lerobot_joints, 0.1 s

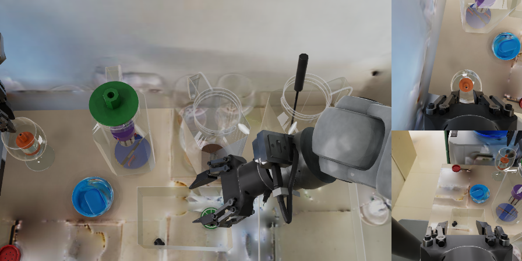R joints -85 -63 38 126 91 11 -36, 311 -40 214, -5 62 -79, 100 9 0, 57. L joints 105 52 -56 -92 -55 31 56, 479 295 178, 1 -4 -100, -98 -21 0, 28. Camera 115 -36 962, 40 -1 -92, -2 -100 0
{"right_j1.pos": -85.0, "right_j2.pos": -63.0, "right_j3.pos": 38.4, "right_j4.pos": 126.0, "right_j5.pos": 91.5, "right_j6.pos": 10.6, "right_j7.pos": -35.8, "right_grip.pos": 64, "left_j1.pos": 105.1, "left_j2.pos": 51.7, "left_j3.pos": -55.8, "left_j4.pos": -92.3, "left_j5.pos": -55.0, "left_j6.pos": 30.7, "left_j7.pos": 56.4, "left_grip.pos": 31}

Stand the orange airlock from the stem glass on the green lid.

{"right_j1.pos": -85.0, "right_j2.pos": -63.0, "right_j3.pos": 38.4, "right_j4.pos": 126.0, "right_j5.pos": 91.5, "right_j6.pos": 10.6, "right_j7.pos": -35.8, "right_grip.pos": 65, "left_j1.pos": 105.3, "left_j2.pos": 51.7, "left_j3.pos": -55.7, "left_j4.pos": -92.1, "left_j5.pos": -54.9, "left_j6.pos": 30.7, "left_j7.pos": 56.5, "left_grip.pos": 31}
